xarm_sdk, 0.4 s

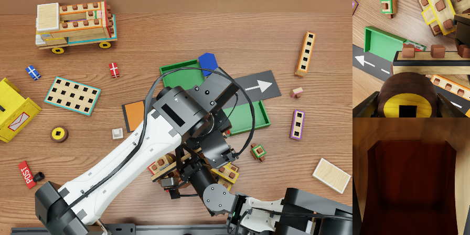R 225 21 140, 87 49 -10, -11 37 92, 27. L 240 -52 226, 14 -34 -93, -43 83 -37, 51. Camera 31 40 899, 34 -1 -94, -2 -100 0
right.set_servo_cartesian([225.0, 21.0, 140.5, 96.0, 22.1, 121.8])
right.set_gripper_position(249)
left.set_servo_cartesian([240.5, -52.1, 226.2, -158.5, -1.9, -153.5])
left.set_gripper_position(460)

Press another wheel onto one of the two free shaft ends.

right.set_servo_cartesian([224.6, 20.9, 138.3, 96.3, 21.5, 121.6])
right.set_gripper_position(0)
left.set_servo_cartesian([241.7, -50.1, 231.2, -157.8, -1.5, -153.1])
left.set_gripper_position(94)
